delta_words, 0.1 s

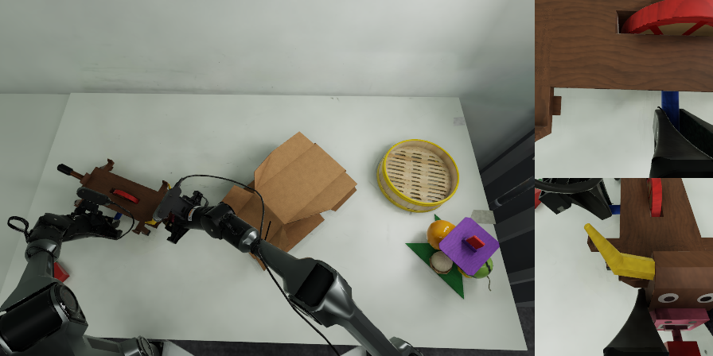R -271 854 292, -69 67 28, 39 2 92, 48. L -446 888 283, 16 91 38, 93 -1 -37, 13. Camera 943, -1 91 43, 100 2 0

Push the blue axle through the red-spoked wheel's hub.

R left 3 up 3 near 1 tipaway 1 ccw 1 close 43 L down 1 away 4 tipaway 0 close 13
